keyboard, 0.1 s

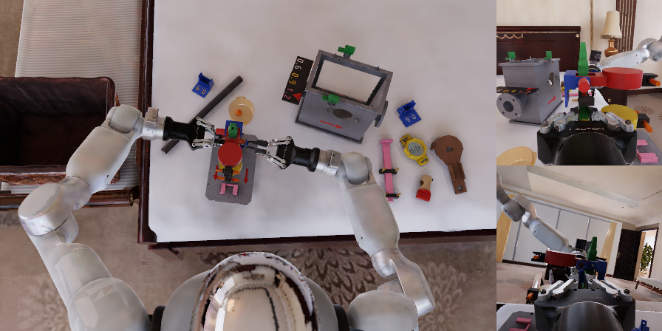R 15 1097 413, -98 -10 20, 21 -18 96, 10. L -30 1131 440, 98 17 -11, -11 1 -99, 16. Camera 1278, 1 95 31, 100 -1 0

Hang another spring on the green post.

R> a2 r1 x10 L> x16
